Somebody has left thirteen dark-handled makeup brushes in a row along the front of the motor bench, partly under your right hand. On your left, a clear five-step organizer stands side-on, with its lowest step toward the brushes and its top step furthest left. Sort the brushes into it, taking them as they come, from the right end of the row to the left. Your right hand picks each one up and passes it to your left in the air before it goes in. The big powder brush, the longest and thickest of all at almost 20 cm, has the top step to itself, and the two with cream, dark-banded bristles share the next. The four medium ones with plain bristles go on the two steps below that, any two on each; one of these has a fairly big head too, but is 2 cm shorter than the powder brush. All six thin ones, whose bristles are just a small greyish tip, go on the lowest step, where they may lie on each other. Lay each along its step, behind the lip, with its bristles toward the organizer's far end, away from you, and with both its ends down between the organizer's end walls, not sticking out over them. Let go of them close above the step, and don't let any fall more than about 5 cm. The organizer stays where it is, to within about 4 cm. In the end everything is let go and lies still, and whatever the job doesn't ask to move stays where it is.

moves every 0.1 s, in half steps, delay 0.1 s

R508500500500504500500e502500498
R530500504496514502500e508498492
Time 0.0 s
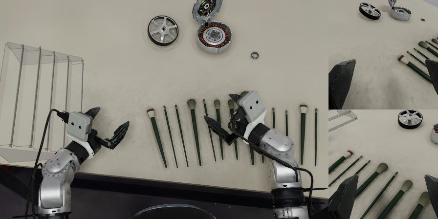C563 R528699352434523572574506567083e556687272 L467696346557523579582482446082e444688263

R562500505492528506500e519496483
R594496507489542509500e529492476
R618494500487552509500e536488468
R633494491484558507500e540484462
R639494477480560505500e540480458
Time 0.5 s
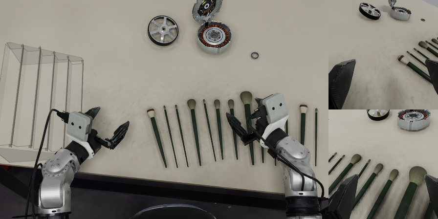C563 R546701351455529584589512543083e561686267 L467696346557523579582482446082e444688263

R638494465476560503500e542474456
R629494453474556501500e540468456
R611492444474550497500e538464458
R593492439472544492500e534462460
R575490438473536489500e530462466
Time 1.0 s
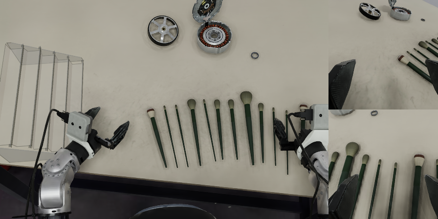C563 R574702341494548588599513499083e570680257 L467696346557523579582482446082e444688263

R559488443475528487500e526464471
R545488448479522487500e519468477
R532488460483516489500e515474483
R521490473490510493500e509482488
R515490487496506498500e504490494
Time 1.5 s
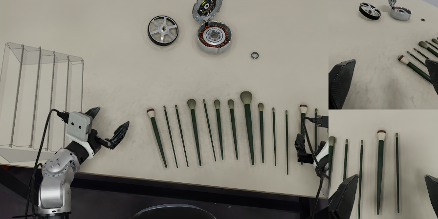C563 R584701330514562577598501481083e575673252 L467696346557523579582482446082e444688263

R510492495
R510492499
R510492499
R510492499
R510492499
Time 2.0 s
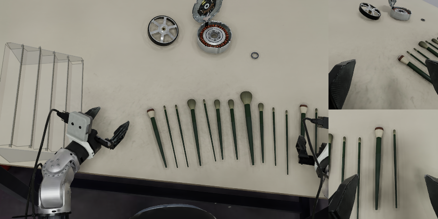C563 R585701329515563576598501480083e575672251 L467696346557523579582482446082e444688263

R508494498
R504498498
hold
hold
hold
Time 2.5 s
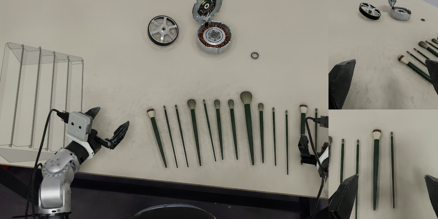C563 R586700328516563576598501479083e575672251 L467696346557523579582482446082e444688263

hold
R504504508500500500460
R505508514498500500460
R510520529496500500460
R514528539494498500475
R520536545492500500488
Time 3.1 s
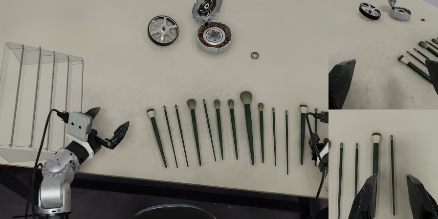C563 R587701332515563576598502479033e575672255 L467696346557523579582482446082e444688263

R522538543490500497500
R518546537492500498500
R516552531492500498500
R511552521
R505548512
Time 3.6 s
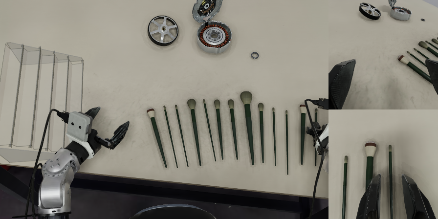C563 R590709341515566573598501479026e574672265 L467696346557523579582482446082e444688263

R500534506
R498520506
R498508506500498498474
R496508504498498500474
R492508502498496500488
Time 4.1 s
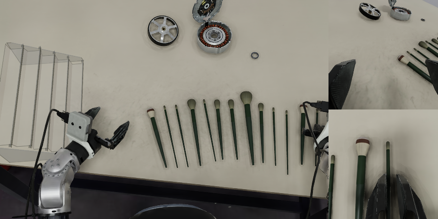C563 R592714342517566573597500478008e572674267 L467696346557523579582482446082e444688263

R490508499
R490508499
R492508500
R492496500 L502490498500500500460
R494482498 L504480496500500500460
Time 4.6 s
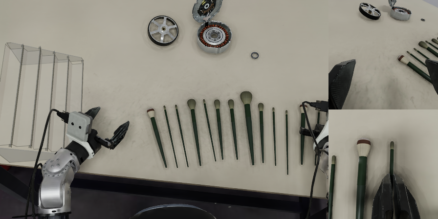C563 R591714343516566574598500479004e572674267 L467696346557523579582482446075e444688263

R478462501502496508497 L508462492500502496460
R468440506509494515497 L512452493500502492476
R449432513517492521497 L514456495499504486489
R435436515521488527497 L514464497499506482500
R443452515519490523497 L512476499497506484500
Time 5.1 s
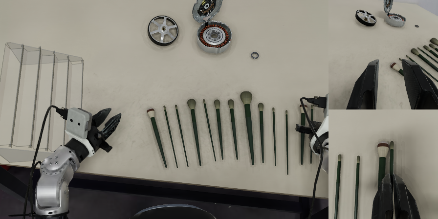C563 R584707343506566575598509484004e573673266 L469689345559521578581478445026e444688264

R443452515519490525497 L514478499499506482500
R437450515521488527497 L514478499497508480500
R445454511519490523497 L512480499499506482500
R443454511519490523497 L512480499497506482500
R437448513521490527497 L514478499497506480500
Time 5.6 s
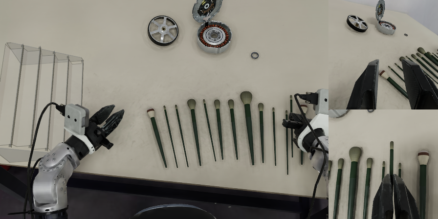C563 R570700345488556582596528494004e572675264 L472685344564515575575467443026e445688266

R445454511517490525497 L514480499499506482500
R443452511519490525497 L514480499499508482500
R437450513521488527497 L514478499499508480500
R443452513519490523497 L512480501497506482500
R445448513521490523497 L514480499497506482500
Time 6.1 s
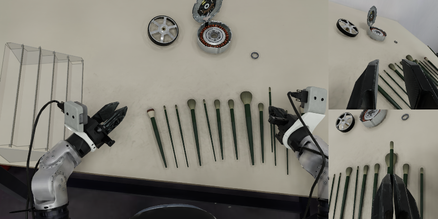C563 R557693347472544585589546506004e569679265 L474681344569507572568457440026e446688267

R437444513521488527497 L514478499497508480500
R443450511519490525497 L514480499499508482500
R441448511521490525497 L514480499499508482500
R435448511521488527497 L516478499499508480500
R441452511519488525497 L514480499499506482500
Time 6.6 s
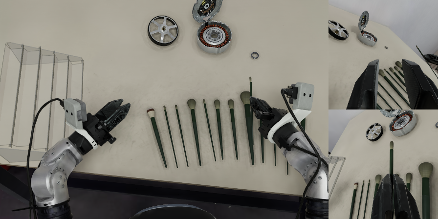C563 R544686349459528587578559518004e565682267 L476678344572500570560449438026e448688269

R439452509519488525497 L514478499499508482500
R433450508519486527497 L516476499497508482500
R440454507517488523497 L514478499497508482500
R440454507519488525497 L514480497497508482500
R432452506521486527497 L516478497499508480500
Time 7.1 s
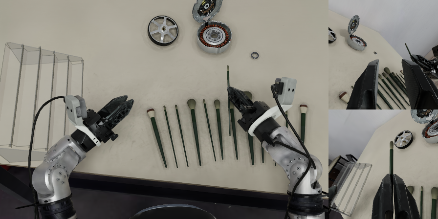C563 R531678351448509585564570531004e559686271 L479674344574492567550441437026e450688271

R440456507517488523497 L516478499499508482500
R441458509517490523497 L516478499499508482500
R435456509517488525497 L516476499499508482500
R442460507517490523497 L516478497499508482500
R442460507517488523497 L516478497499508482500
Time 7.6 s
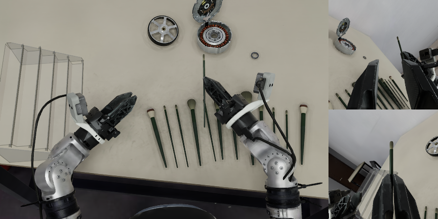C563 R517669353441488580546576545004e552688275 L481670344575483564540434436026e452688272

R436458507519488525497 L516476497499510480500
R442462505517488523497 L516478499499508484500
R448466503515490519497 L514480497499508484500
R454468504513490517497 L514482497499508486500
R454468504511492515497 L514482497499508488500
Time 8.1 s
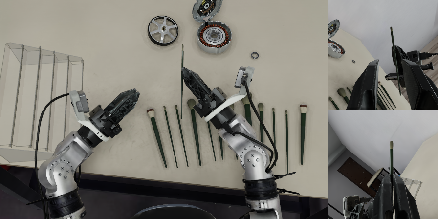C563 R506663355439470573529578556004e544689279 L483667344575475562530429436026e454688274

R462474502509492513497 L512484497501506490500
R466476500509494511497 L512486497501506490500
R474480499508494506497 L510488499500504492500
R478482497508496506497 L510490499500504494500
R478482497508496506497 L510490497500506494500
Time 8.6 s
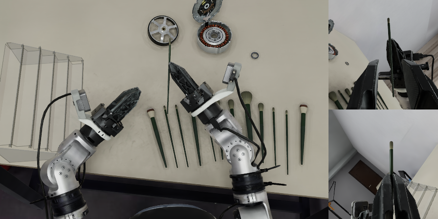C563 R500660356439462570521577560004e539688281 L484665344574471561525427436026e455688274

R476480499508496506497 L510488497500506494500
R474478497508494506497 L510488497500506494500
R474478497508494506497 L510488497500506494500
R480482495508496504497 L510490497502504494500
R484486495506496502497 L510492497
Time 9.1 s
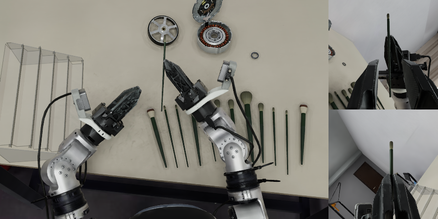C563 R497658357440458568517576562004e537688282 L485664344574470560522426436026e456688275

R486488495 L508492498
R488488495 L508496496
R488486495 L508496496
R488484493 L508496496
R490488495 L506496498
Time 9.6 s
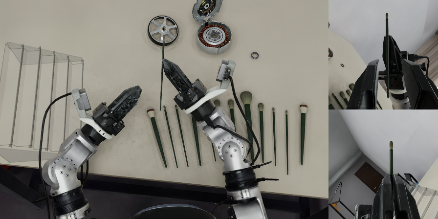C563 R496658357439457567516576563004e537687283 L485664344573468560521426435026e456688275

R494492496 L504496498
R498494498
R498496498
hold
hold
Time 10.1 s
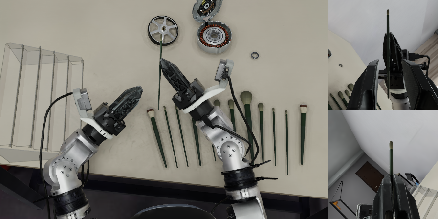C563 R495657356439456566515575564004e536687283 L486663344574468559520427435026e457688275

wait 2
L506502500
L514502501
L526506503
L536512506
L542514506
L542516506
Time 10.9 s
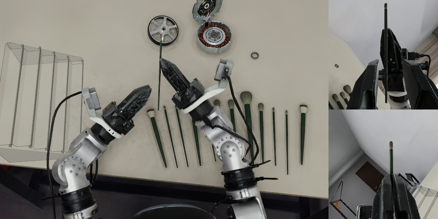C563 R495656356439456566515575564004e536687283 L491663344574466558518427434026e460688275

L532514506
L524514503
L512514503496500504473
L506514502496500504473
L502512500496500504487
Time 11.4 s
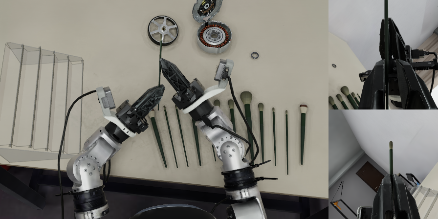C563 R495656356439455565515575565004e536687283 L497664345574467559520427434008e463689275

R500504502 L504508498
L504508496
L504506496
R502504502498502498525 L504506498
R502502502500502498525 L504506498
R500500500500500500517
L496502502
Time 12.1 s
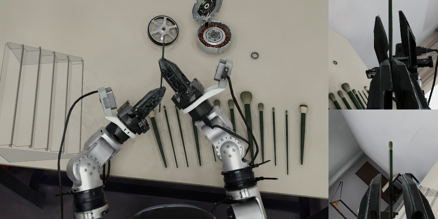C563 R495656356439456566515575564026e536687283 L497665345575469558519426435003e463689275

L496500502
hold
hold
R510500499 L488498501
R520500497 L478496499
R540506494496502494500 L464502500498496508497
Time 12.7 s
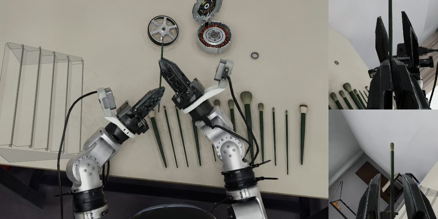C563 R496657356439456566516575564027e537687282 L496666345575469559521426436003e462689275

R560512493493508490500 L454506504495492516498
R571524492487512479500 L453516509491488528497
R571530492483514475500 L457522512488486535497
R573534492482514471500 L459524514486484537497
R573534492482516471500 L459524516488482539497
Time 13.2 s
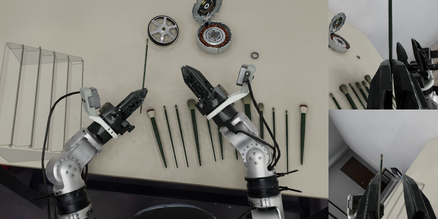C563 R508662355438472573532576556027e546688279 L487670347574487566539428443003e456687275

R573534492482516471500 L459526518488482539497
R572534494482516471500 L455526518488482541497
R574536494480518471500 L455526518486480539497
R576538494480518471500 L455528518486480539497
R579538492482518471500 L453528517486480541497
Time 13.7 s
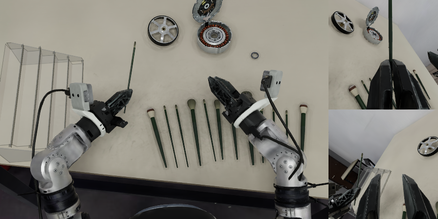C563 R524671353443499582556573540027e557686274 L478676350564516575566439456003e452685278

R581538492482518471500 L451528517486480543497
R581538492482518469500 L453530517486482541497
R579536492482518469500 L453530517486482541497
R581538492482518469500 L451530517486480541498
R583540492480520471500 L451530517486480541498
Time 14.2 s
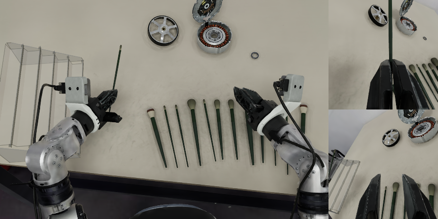C563 R539680351455523586576560523027e564682270 L469682354545541580587459472003e449681281

R586540495480522469500 L449530517486480541497e485478515
R588540495480522467500 L447530517486480543497e485476515
R591542493482522467500 L451528517486480541498
R591544491480522467500 L455526518486480539497
R589544491480522467500 L445526517486478541498
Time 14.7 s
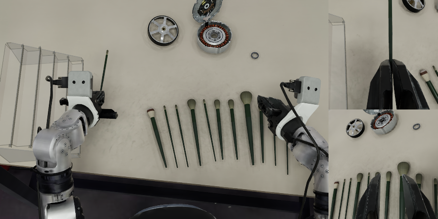C563 R554689349473544586590542506027e569677269 L460689357519559578598486487003e448677284

R591542491480522467500 L445528515486478543498
R589540491480520467500 L445526515486478541498
R583536490482520469500 L447522515488480539497
R564524493487516475500 L459514512492484528497
R556518493491514479500 L465510510495486524497
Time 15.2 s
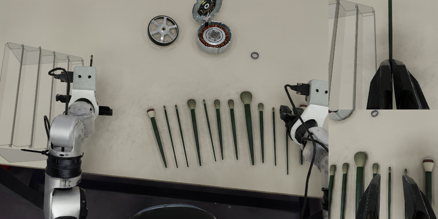C563 R569698347495560580598520491027e572674269 L451695359490569572599515499003e449673288

R554514495491512481500 L469504510497488522498e499482510
R552512495493512484500 L469502510497490520498e497480512
R546508496495512486500 L477502509497492514498
R540504496497510488500 L481500509497492512498
R536500498499510490500 L482494507499492510497
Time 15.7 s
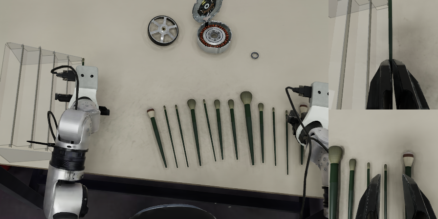C563 R576702346505566575599508486027e572673269 L446698361476570568596529504003e450671290

R534498498498510492500 L482494507499494510498
R534498498498510492500 L482492507501494510498
R534500496499508490500 L481492509501494510497
R536500496497508490500 L481492509501492510498
R530496498498508492500 L484490507502494508498
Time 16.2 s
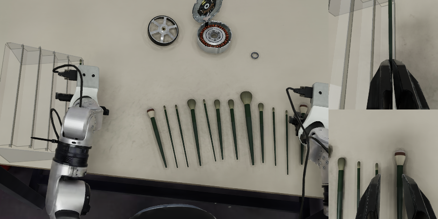C563 R579704346511567573599503483027e572672270 L445700361470570565594534506003e451670291

R526494497500508496500 L488490505502496504497
R522492497502506496500 L490488505
R520492497502506498500 L490486505
R520492497502506498500 L490486505
R520492497502506498500 L490484505
